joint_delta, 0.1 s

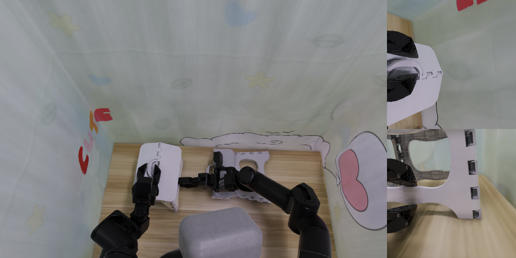R joints -50 -21 86 -63 -124 34 13, 379 137 40, 1 91 -41, 0 -41 -91, 33. L joints 27 22 6 -162 38 65 32, 389 230 247, 89 2 -46, -5 -99 -14, 28. Camera 65 39 1276, 43 3 -90, 5 -100 -1

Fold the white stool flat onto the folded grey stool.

R500500500500500500500467 L507508500514489478491501
